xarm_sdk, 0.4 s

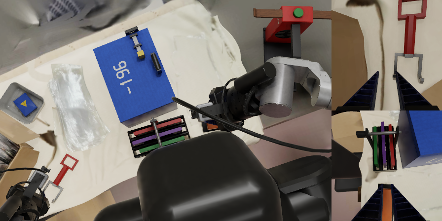R 228 -137 147, 2 54 -84, 100 -4 0, 18. L 181 418 4, 34 -3 -94, -69 -68 -23, 36. Camera 125 9 1110, 16 -5 -99, -30 -95 0
right.set_servo_cartesian([228.1, -137.3, 146.8, -179.9, -32.6, 87.9])
right.set_gripper_position(147)
left.set_servo_cartesian([180.7, 417.7, 3.6, -166.2, -14.9, -49.1])
left.set_gripper_position(293)

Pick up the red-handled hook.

right.set_servo_cartesian([227.8, -137.5, 146.7, -179.9, -32.6, 87.9])
right.set_gripper_position(140)
left.set_servo_cartesian([176.7, 405.8, 29.6, -166.8, -15.3, -49.2])
left.set_gripper_position(299)
